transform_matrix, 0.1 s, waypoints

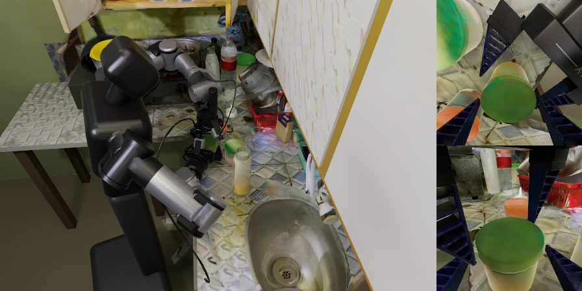R 340 58 50, 59 80 -12, 81 -59 0, 103. L 340 57 81, 1 0 -100, -99 -11 -1, 88. Camera 14 -867 986, 27 67 -69, 92 -38 -1
right matrix: 0.067 0.806 0.588 0.340 0.098 -0.592 0.800 0.058 0.993 0.004 -0.118 0.050; gripper: 0.103
left matrix: 0.107 -0.994 0.008 0.340 -0.994 -0.107 0.005 0.057 -0.004 -0.008 -1.000 0.081; gripper: 0.088

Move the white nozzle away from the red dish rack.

right matrix: 0.075 0.807 0.586 0.328 0.099 -0.590 0.801 0.043 0.992 -0.002 -0.124 0.057
left matrix: 0.111 -0.994 0.002 0.340 -0.994 -0.111 0.004 0.057 -0.003 -0.002 -1.000 0.104; gripper: 0.090
